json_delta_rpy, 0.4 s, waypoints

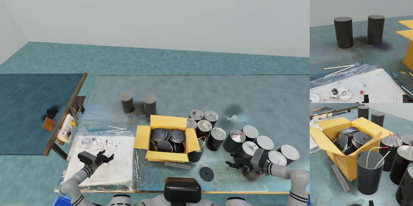R 285 -336 240, 49 56 -67, 77 -63 4, 53. L 338 417 153, 77 -32 -56, -38 -92 0, 64. Camera -94 77 1181, 65 3 -76, 3 -100 -2

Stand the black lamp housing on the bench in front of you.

{"right": {"position": {"x": 47.7, "y": 73.6, "z": -15.4}, "rotation": {"roll": -5.1, "pitch": 4.4, "yaw": 24.7}, "grip": 0.65}}
